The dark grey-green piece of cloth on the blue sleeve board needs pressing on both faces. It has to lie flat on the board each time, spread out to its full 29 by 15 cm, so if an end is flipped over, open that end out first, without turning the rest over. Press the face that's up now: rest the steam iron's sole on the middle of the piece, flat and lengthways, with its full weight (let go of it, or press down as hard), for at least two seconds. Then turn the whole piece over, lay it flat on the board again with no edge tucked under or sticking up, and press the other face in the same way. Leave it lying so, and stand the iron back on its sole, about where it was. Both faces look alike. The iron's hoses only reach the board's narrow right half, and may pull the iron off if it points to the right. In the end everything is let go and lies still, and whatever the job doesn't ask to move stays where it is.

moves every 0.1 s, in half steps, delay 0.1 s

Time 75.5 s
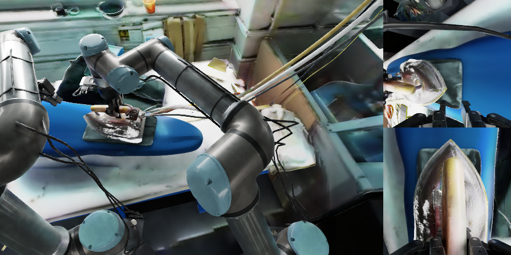C555 R433681394500600500507500600030 L378668399558582495419558506026

R500524498
R502522498
R502520498
R502518498498500498490
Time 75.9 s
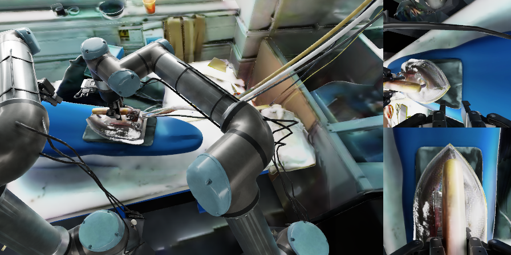C555 R433684394500600500507500600030 L378668399558582495419558506026

R502516500
R500514500
R500514500
R500514500
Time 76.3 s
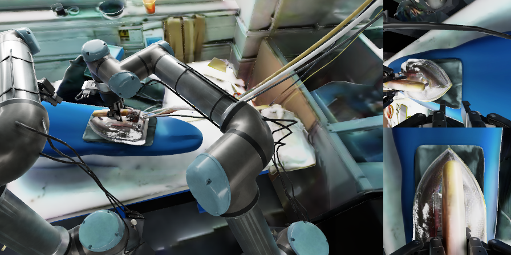C555 R433685394500600500507500600030 L378668399558582495419558506026

R502512500
R502510500
R502510498
R502510498
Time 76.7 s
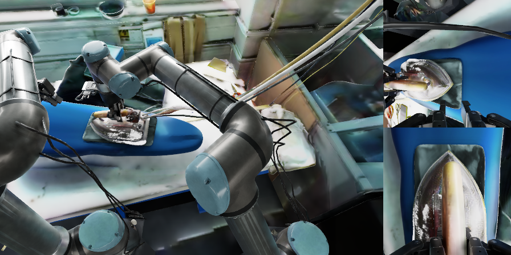C555 R433686394500600500507500600030 L378668399558582495419558506026

R502510498
R502510500
R502510500
R502510500
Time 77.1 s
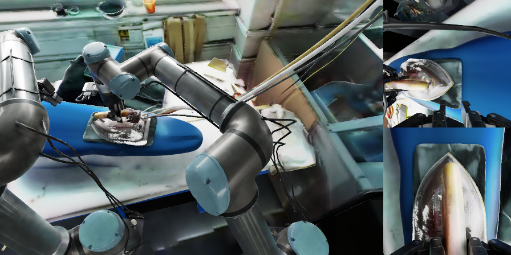C555 R433687394500600500507500600030 L378668399558582495419558506026

R502510500
R502510498
R502512498
R502512498
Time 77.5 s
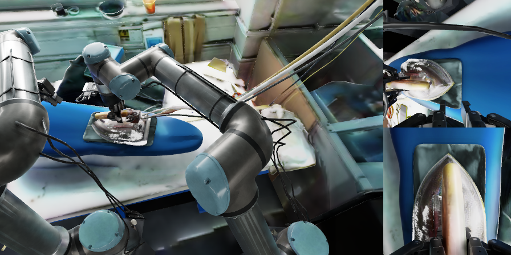C555 R433688394500600500507500600030 L378668399558582495419558506026

R504512498
R504510498
R504510498
R504510498
